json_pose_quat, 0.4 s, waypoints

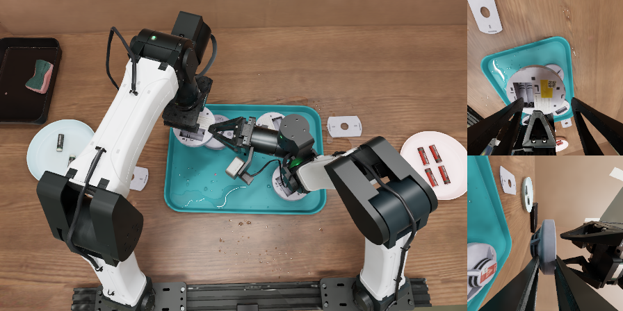R 355 78 144, 28 96 -2, -11 6 99, 23. L 381 120 183, 11 -4 -99, 95 -29 12, 69. Camera 63 35 809, 33 0 -94, -3 -100 -1
{"right": {"position": [0.355, 0.078, 0.144], "rotation": [0.140, 0.059, 0.713, 0.684], "gripper": 0.023}, "left": {"position": [0.381, 0.120, 0.183], "rotation": [0.048, 0.802, 0.594, 0.035], "gripper": 0.069}}

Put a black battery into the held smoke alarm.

{"right": {"gripper": 0.000}, "left": {"position": [0.370, 0.251, 0.178], "rotation": [0.043, 0.916, 0.395, 0.055]}}
